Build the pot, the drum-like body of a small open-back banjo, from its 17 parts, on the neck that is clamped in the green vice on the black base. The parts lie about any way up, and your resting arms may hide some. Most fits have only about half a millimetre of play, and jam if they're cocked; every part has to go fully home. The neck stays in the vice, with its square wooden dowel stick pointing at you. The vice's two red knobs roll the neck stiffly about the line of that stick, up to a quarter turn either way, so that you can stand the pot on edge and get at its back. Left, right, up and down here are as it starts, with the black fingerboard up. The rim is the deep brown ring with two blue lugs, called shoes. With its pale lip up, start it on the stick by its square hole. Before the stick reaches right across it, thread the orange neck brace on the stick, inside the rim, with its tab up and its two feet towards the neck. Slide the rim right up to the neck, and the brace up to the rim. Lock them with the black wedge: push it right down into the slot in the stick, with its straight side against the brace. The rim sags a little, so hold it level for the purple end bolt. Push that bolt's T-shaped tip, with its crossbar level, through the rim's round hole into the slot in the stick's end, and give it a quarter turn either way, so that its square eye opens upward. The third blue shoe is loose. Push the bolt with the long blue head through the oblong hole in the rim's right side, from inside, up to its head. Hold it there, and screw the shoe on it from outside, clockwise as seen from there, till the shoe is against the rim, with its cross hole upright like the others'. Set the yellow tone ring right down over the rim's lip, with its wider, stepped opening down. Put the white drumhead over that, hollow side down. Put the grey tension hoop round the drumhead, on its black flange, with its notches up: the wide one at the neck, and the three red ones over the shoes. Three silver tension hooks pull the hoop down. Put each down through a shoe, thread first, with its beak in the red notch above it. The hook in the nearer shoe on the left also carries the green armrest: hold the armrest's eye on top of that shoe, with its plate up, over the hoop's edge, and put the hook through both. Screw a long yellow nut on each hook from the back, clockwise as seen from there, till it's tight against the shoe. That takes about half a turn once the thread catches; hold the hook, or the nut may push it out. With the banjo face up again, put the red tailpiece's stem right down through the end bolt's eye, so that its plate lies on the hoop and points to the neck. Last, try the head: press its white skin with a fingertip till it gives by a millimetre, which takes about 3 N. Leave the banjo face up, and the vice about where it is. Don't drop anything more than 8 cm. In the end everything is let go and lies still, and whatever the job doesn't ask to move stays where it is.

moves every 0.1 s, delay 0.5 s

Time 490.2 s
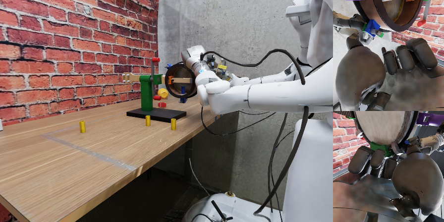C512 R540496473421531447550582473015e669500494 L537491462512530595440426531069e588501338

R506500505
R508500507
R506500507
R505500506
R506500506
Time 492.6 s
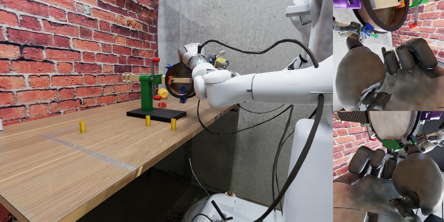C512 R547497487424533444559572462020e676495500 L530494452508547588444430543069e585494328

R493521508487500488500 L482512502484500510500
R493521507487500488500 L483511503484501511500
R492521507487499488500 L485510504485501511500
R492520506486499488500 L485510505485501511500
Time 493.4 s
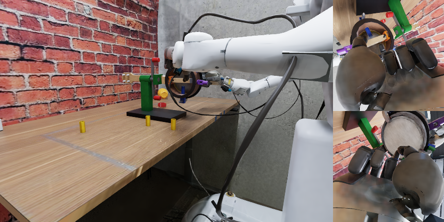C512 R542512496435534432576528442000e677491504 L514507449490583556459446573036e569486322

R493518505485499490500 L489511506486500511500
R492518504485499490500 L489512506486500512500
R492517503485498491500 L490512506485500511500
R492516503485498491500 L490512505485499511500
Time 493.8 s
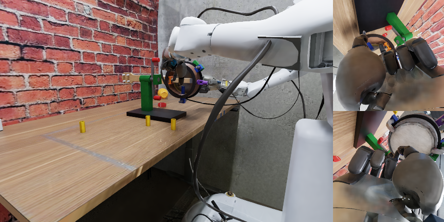C512 R539518499441529425579506439000e675491506 L509512450480590538466457584036e562484323

R491516502485499491500 L488512505486498512500
R489515498484499492500 L489515505486498511500
R488516494484499492500 L489515505486498511500
R487511487490499494500 L487517504487497511500
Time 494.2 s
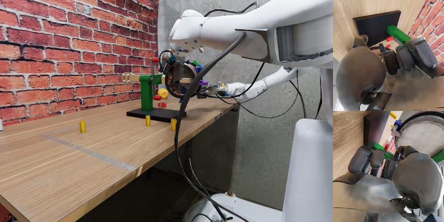C512 R536525501445520419579482442000e673491507 L505518451465592518472471592036e554482326

R487505483495499497500 L487518504489496510500
R490501486 L491514503493497506500
R495500493 L493511502496499503500
R498500498 L491510500
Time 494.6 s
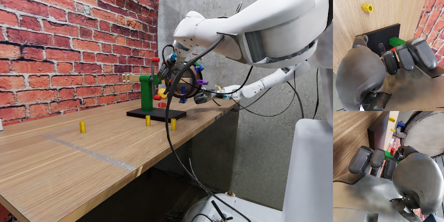C512 R533531502448507415576460450000e670493507 L499525451451587496472488595036e547483332

L491510499499499501500
L493509499499499501500
L495507500
L495505500499500501500
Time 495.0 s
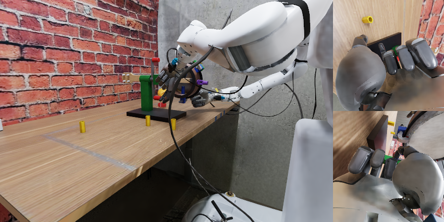C512 R529534497449503414575453454000e668495506 L495531451442579483468498595036e544486339

L494505500
L494505500
L495505500
L497503500
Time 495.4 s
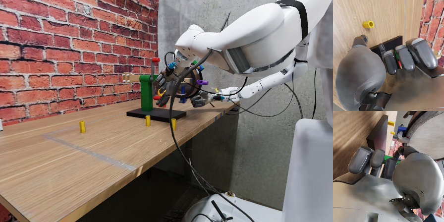C512 R529534497449503414575453453000e668495505 L492535450440578480468499595036e543486340

hold
hold
hold
L492509498499501501500
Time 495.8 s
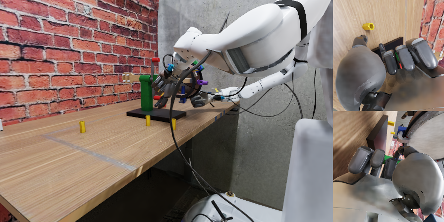C512 R529534497449503414575453453000e668495505 L490537450440577480468500595036e543486340

L487517495500502501500
L488517494
L491515494499501500500
L492513495
L492512495499501500500
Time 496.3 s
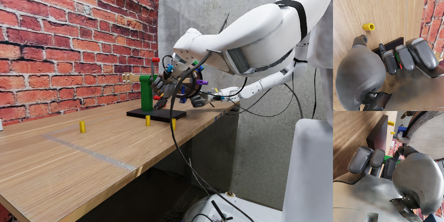C512 R529534497449503414575453453000e668495505 L489538450440577480468499595036e543486340

L493508497
L494507498500501500500
L494506498
L495506497
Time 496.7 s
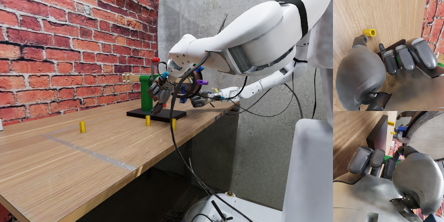C512 R529534496449503414575453454000e668495505 L485544448439577481470499595036e543486339

L495505498500501500500
L495505498
L496503499
hold
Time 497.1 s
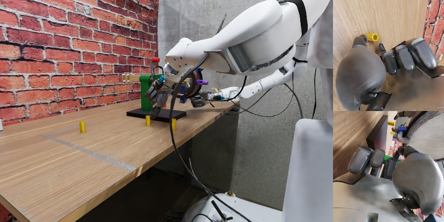C512 R529534496449503414575453454000e668495505 L483547447438577482471500596036e543485339

hold
hold
L499499500
L499498500
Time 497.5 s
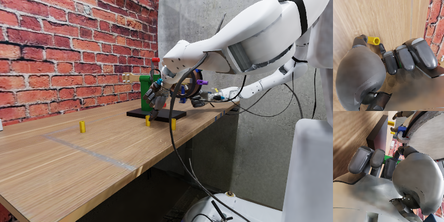C512 R529534496449503414575453454000e668495505 L481549446438577483472500596036e542485339

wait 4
L499499500500501500463
L499499500500501500463
L499499500500500500488
L499500500500500500488
L499500500500500500488
hold
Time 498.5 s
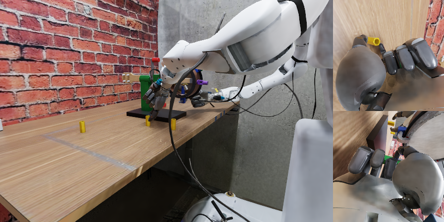C512 R529534496449503414575453454000e667495505 L481549446438577483473500596026e542485339

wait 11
R499500498
R497500495
R496499494
R496499494
R496499494
R497499495
R496499495
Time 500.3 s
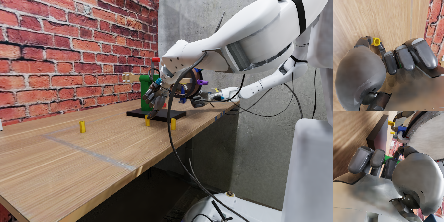C512 R528534496449503414575453453000e667495505 L480549446438577483473500596015e542484339

R496500494
R496499494
R497500495
R497500496
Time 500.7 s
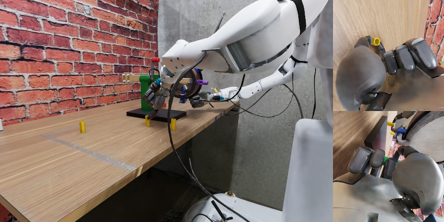C512 R527533493449503414575453454000e667496505 L480549446438577483473500596015e542484339

R498500496
R498500496
R497500496
R497500495
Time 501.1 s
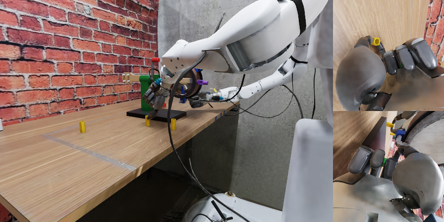C512 R525533492449503414575453453000e666496504 L480549446438577483473500596015e542484339

R497499494
R500500500
R500500500
hold
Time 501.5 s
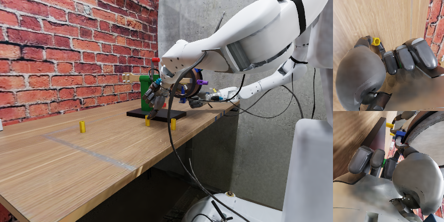C512 R525533490449503414575453453000e666497504 L480549446438577483473500596015e542484339

hold
hold
hold
R499500498
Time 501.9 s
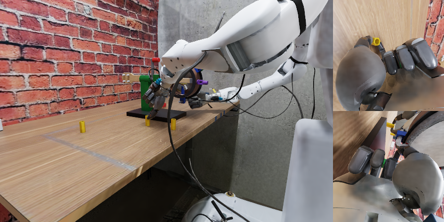C512 R524534490448503414575453453000e665497503 L480549446438577483473500596015e542484339

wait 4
L501481500
L501461500
L500458503503497496490
L501467503504493491490
L503483502504491488490
L504490504505491486490
L504497502505490485490
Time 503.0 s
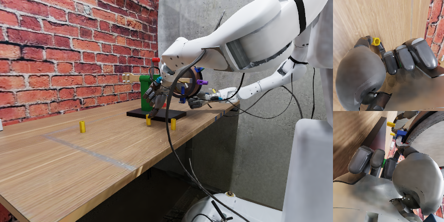C512 R524534490448503414575453453000e665497503 L481546446439577482473501596015e541484339

L503498501504489485490
L504499501503489485490
L504499502503490485490
L504500502503490485490
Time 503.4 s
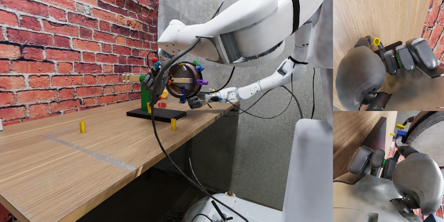C512 R524534490448503414575453453000e665497503 L484535447455587482463500593015e539482340

L504501502503489485490
L504501502502489484490
L505501502502489484490
L504501502502489485490
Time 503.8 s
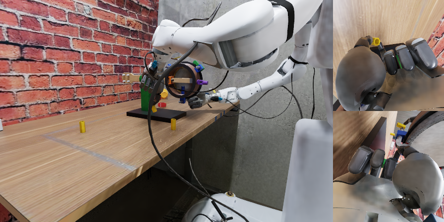C512 R524534490448503414575453453000e665497503 L486534448475595481452505588015e539484343

L505502501502490485490
L505502501501490484490
L504501501501489484490
L505501502501489484490
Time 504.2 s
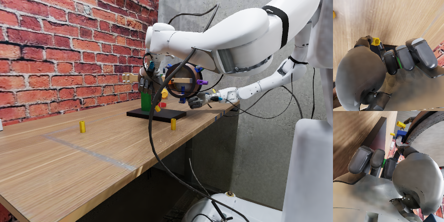C512 R524534490448503414575453453000e665497503 L488535449499599483441514580015e539487346

L505501501500489484490
L505502501500489484490e496498503
L505501502500490485490e495496501
L506503500499490485490
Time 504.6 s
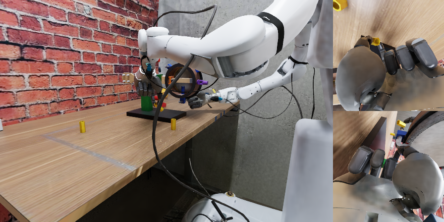C512 R524534490448503414575453453000e665497503 L491535449523596487435526571015e539489350

L507503501499490484490
L507503501499490484490
L505502501499490484490e494495500
L506501502499490484490e492493498
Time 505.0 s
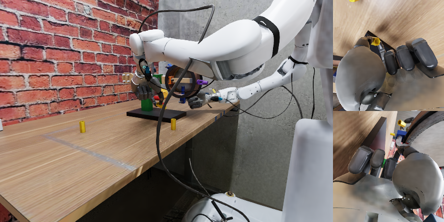C512 R524534490448503414575453453000e665497503 L493535450546588493432540561015e539490352

L505503500498490485490
L507503501498490484490
L508503501497490484490
L507501502497490484490e493493499
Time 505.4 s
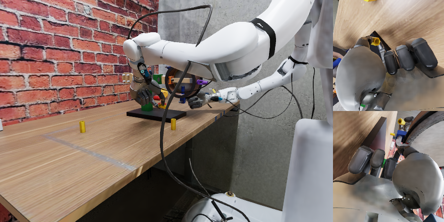C512 R524534490448503414575453453000e665497503 L496535451568574502436558550015e538490355

L507501502498490484490e491491497
L506504500496491485490
L508504501496491484490
L509502504497490484490
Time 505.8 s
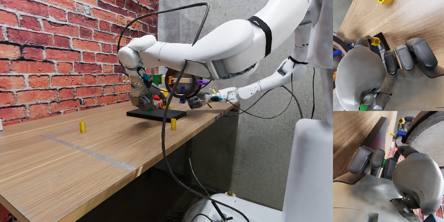C512 R524534490448503414575453453000e665497503 L497536451580560509442571541015e536489355

L509502504497490484490e494495500
L510501505497491483490e492492500
L510503505495491484490
L510502508496495490490
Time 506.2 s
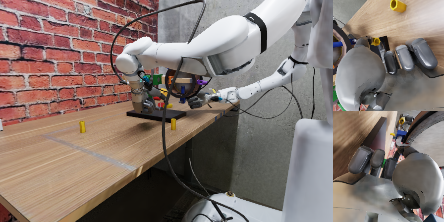C512 R524534490448503414575453453000e665497503 L500537452589541520455584530015e534487355

L509501509499499496490
L507500509e495495499
L506500507e495494497
L505501505498500500490
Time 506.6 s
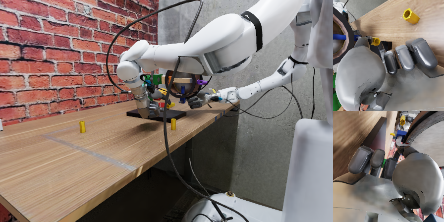C512 R524534490448503414575453453000e665497503 L503537454593521531472593522015e533486357

L506500506
L506500506500500499490
L505500504
L503501501e498497498
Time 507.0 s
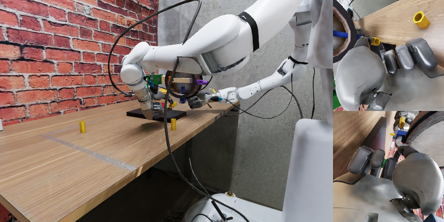C512 R524534490448503414575453453000e665497503 L506537457593515534477595520015e532486358

L502501500e497496498
L501502499
hold
hold
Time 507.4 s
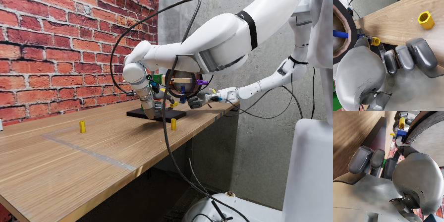C512 R524534490448503414575453453000e665497503 L507537459593516534477596519015e531485358

hold
hold
hold
hold
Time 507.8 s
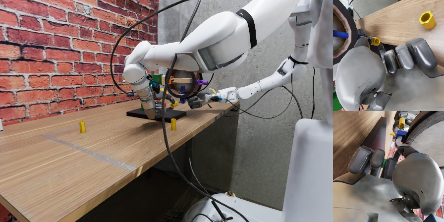C512 R524534490448503414575453453000e665497503 L507537460593515534477596519015e530484358

hold
Le492489494
Le484477489
L499501498e484477491
L500502498
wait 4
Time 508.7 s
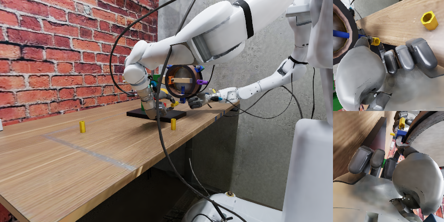C512 R524534490448503414575453453000e665497503 L507537460593514535478596519015e527480356

L502497502497500501490
L504495505494500501490
L505493507494500502490
L504493508494500502490
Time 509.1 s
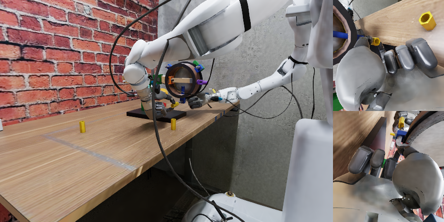C512 R524534490448503414575453453000e665497503 L507537460593515534478596519015e525477355

L504496505496500501490
L502498504
hold
hold
hold
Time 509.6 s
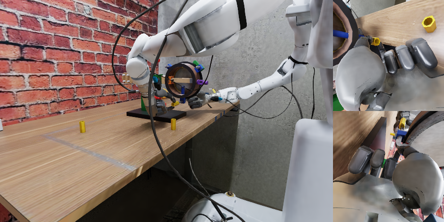C512 R524534490448503414575453453000e665497503 L508536461592519534476596511015e524476356

hold
L502500502501501501490
L503500503
L504500504
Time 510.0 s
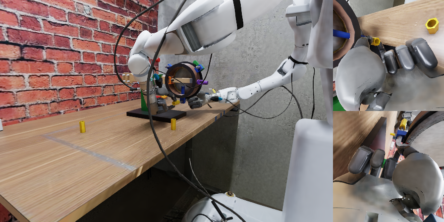C512 R524534490448503414575453453000e665497503 L509535462592521533475596509015e523475358

L504501504
L504501503498500496490
L504501503496500493490
L502500503495500492490
L501499503495500492490
L501500503494500492490
L502500503494500491490
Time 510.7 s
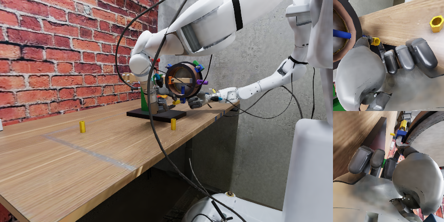C512 R524534490448503414575453453000e665497503 L510535464592520532475596509015e523475359

L502500503495500491490
L501500503495500492490
L502500504495500492490
L503500505495500492490
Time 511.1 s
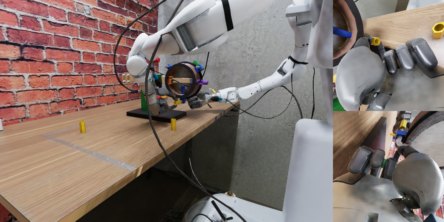C512 R524534490448503414575453453000e665497503 L511535465594512532486599503015e521474365

L503500504494500491490e492486523
L503500504494500491490e492484524
L500500500500500500490
L500500500500500500490
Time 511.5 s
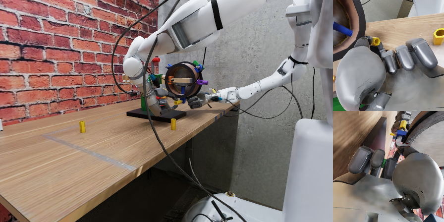C512 R524534490448503414575453453000e665497503 L511535466595503531498600495015e518472373

hold
hold
hold
L500500499504499505490
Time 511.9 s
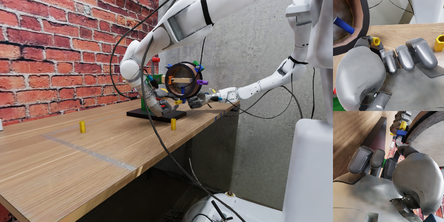C512 R524534490448503414575453453000e665497503 L512535467595496532507599489015e516468381

L499500498509499511490
L500500497507499508490
L501499498502499502490
L503499501
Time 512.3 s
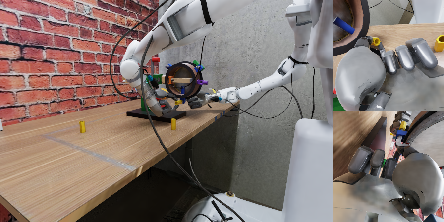C512 R524534490448503414575453453000e665497503 L512535467595495532509599488015e516468380

L504500504
L504500505498500496490
L504500505496500493490
L503500505495500492490
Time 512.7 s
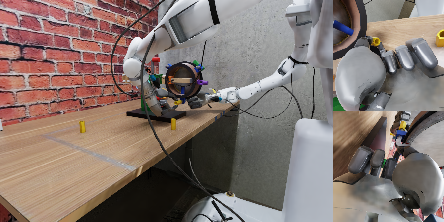C512 R524534490448503414575453453000e665497503 L512535467595502533499600496015e517470373

L502500505495500492490
L502500506497500495490e496490517
L500500500500500500490
R501500498 L500500500500500500490
